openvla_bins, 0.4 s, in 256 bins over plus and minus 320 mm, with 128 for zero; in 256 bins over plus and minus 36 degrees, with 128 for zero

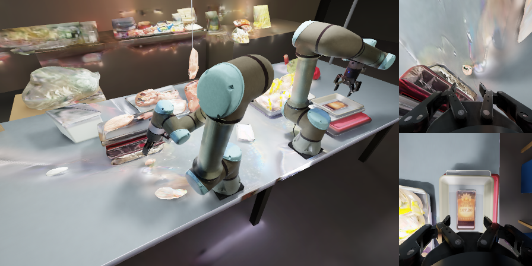R 927 -258 1277, -1 78 62, 41 57 -71, 88. L -269 88 1027, -41 64 65, -26 61 -75, 65. Camera 813, 0 -78 -63

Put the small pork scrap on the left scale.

128 128 128 128 128 128 255 130 140 133 128 126 126 189
